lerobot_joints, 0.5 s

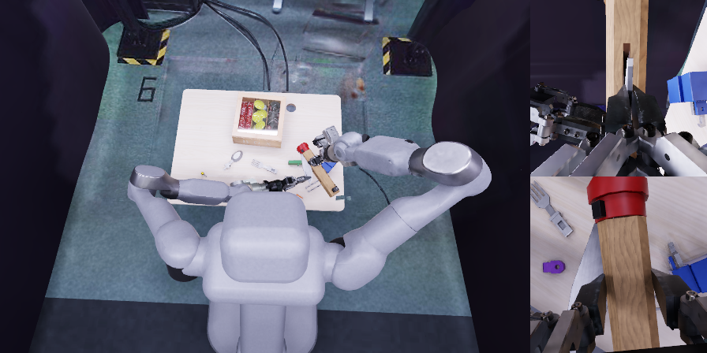R joints 75 50 -136 116 124 -23 2, 421 -184 170, 19 26 -95, 57 -82 -12, 40. L joints 4 -55 83 -105 40 13 -23, 350 -169 158, 32 -94 -11, -1 11 -99, 4. Camera -40 0 1374, 30 1 -95, 4 -100 0
{"right_j1.pos": 75.3, "right_j2.pos": 50.0, "right_j3.pos": -135.5, "right_j4.pos": 116.2, "right_j5.pos": 123.6, "right_j6.pos": -22.6, "right_j7.pos": 1.9, "right_grip.pos": 45, "left_j1.pos": 4.3, "left_j2.pos": -55.0, "left_j3.pos": 83.1, "left_j4.pos": -104.6, "left_j5.pos": 39.6, "left_j6.pos": 12.6, "left_j7.pos": -23.5, "left_grip.pos": 5}

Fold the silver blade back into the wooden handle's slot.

{"right_j1.pos": 75.8, "right_j2.pos": 52.2, "right_j3.pos": -136.4, "right_j4.pos": 116.8, "right_j5.pos": 127.9, "right_j6.pos": -20.4, "right_j7.pos": 3.1, "right_grip.pos": 0, "left_j1.pos": 5.8, "left_j2.pos": -56.5, "left_j3.pos": 81.0, "left_j4.pos": -103.4, "left_j5.pos": 39.7, "left_j6.pos": 13.2, "left_j7.pos": -21.9, "left_grip.pos": 0}
